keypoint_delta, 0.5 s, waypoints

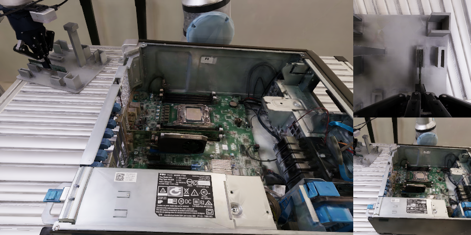R -383 348 544, 1 100 0, -28 0 -96, 1. Camera 392, 4 72 69, 100 -5 0

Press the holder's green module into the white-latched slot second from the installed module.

R499473500499500496501500504
